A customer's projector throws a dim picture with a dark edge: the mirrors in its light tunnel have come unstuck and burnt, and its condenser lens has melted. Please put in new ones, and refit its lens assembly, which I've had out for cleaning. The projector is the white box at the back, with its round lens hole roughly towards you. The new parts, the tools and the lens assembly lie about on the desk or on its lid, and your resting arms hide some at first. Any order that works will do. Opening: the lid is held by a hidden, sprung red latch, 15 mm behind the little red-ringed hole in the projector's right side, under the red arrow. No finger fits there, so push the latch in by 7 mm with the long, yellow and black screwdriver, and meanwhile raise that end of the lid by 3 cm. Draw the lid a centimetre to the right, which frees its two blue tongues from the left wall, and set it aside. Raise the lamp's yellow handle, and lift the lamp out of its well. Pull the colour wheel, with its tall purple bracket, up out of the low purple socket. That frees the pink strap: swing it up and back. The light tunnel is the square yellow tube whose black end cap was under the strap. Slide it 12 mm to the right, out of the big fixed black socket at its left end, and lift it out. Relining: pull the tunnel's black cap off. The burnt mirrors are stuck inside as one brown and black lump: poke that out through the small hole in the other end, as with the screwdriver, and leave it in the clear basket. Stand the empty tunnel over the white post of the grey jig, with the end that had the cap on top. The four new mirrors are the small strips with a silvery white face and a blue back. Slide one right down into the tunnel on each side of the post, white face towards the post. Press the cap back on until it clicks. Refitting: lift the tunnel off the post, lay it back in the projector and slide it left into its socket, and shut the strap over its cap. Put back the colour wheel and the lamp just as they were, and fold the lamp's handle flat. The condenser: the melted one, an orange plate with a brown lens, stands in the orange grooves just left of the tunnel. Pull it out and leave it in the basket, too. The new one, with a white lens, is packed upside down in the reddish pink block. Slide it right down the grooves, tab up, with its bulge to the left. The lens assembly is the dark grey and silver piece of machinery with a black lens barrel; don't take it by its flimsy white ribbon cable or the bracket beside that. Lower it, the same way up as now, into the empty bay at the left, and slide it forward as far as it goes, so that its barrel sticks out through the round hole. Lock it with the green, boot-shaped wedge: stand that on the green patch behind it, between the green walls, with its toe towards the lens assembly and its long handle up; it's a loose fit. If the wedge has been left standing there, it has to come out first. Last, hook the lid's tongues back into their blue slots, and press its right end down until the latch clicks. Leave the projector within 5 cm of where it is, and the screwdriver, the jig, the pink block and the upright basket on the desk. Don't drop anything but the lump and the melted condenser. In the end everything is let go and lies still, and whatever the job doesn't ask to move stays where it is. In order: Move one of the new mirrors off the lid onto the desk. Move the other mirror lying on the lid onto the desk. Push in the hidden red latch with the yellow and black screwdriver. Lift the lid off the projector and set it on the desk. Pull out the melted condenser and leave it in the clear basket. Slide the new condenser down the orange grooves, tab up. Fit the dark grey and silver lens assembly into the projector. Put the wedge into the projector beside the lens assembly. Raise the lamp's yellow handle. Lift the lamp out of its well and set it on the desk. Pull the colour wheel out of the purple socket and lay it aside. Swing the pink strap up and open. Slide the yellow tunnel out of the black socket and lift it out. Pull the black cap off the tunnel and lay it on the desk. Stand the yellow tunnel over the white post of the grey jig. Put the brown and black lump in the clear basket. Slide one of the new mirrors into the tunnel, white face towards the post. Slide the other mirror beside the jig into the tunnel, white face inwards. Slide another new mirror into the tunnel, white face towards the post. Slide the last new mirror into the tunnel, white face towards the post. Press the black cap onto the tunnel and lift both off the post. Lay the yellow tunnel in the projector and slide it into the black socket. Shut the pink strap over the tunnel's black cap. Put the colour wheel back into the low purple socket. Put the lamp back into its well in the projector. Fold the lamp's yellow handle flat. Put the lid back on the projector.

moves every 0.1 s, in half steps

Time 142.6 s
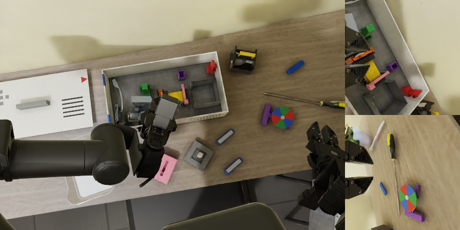C581 R602712274525570567406500535023e644614194 L493717294512573567594514468026e407636240

L549514474511470487500
L546514476511470489500
L546516478511468489500
L532512485507482493500
